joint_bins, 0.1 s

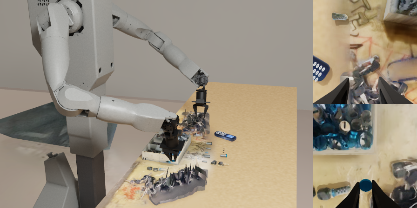R joints -33 -36 56 75 19 -21 66, 573 -174 56, -1 24 -97, 100 7 1, 16. L joints 45 50 -71 -81 12 30 51, 583 240 109, 7 -32 -95, -98 -22 0, 38. Torso joints -87. Base. Camera 1064 -1590 874, -35 87 -34, 93 38 0

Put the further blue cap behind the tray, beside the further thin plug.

128 128 128 128 128 128 130 28 128 128 128 128 128 128 128 110 128 128 128 128
